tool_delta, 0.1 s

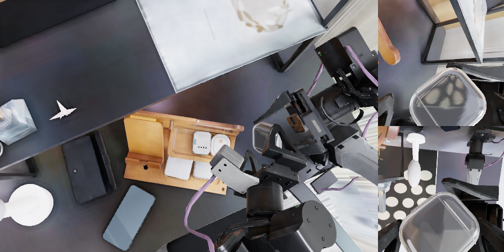R 151 524 70, -83 33 -45, 50 9 -86, 69. L 134 522 56, 12 46 88, 34 -85 40, 89. Camera 787, 0 99 17, 100 0 0

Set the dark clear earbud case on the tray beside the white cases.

R500500500500500500473 L493505504499499500459
